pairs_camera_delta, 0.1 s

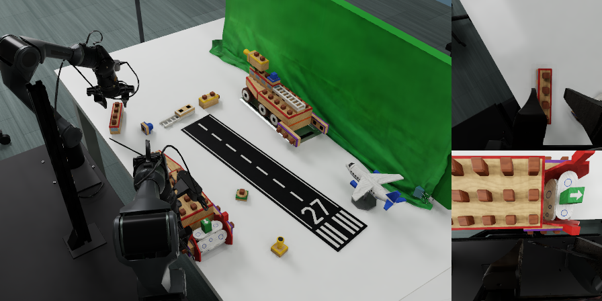R -127 188 1137, 10 70 71, 55 56 -63, 98. L -357 -152 1551, -2 48 88, 100 -6 5, 56. Camera 994, 0 -74 -67

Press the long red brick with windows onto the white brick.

R: position x=+0 y=+0 z=+0 grip=+1 | L: position x=-1 y=+2 z=+2 rotation rx=+0.0 ry=+0.0 rz=+0.6 grip=-1
